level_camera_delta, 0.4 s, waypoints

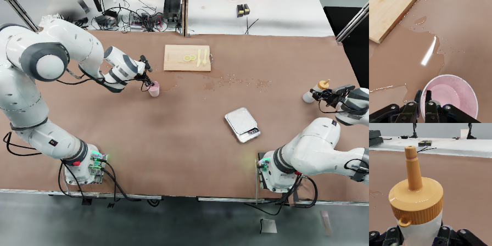R 831 941 656, -28 47 83, 95 0 32, 43. L -193 960 705, 45 88 14, 46 -9 -88, 7. Camera 1026, 1 91 41, 100 -2 0

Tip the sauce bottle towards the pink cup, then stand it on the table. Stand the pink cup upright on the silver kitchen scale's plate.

R503452500500500501460 L499441501500500500494
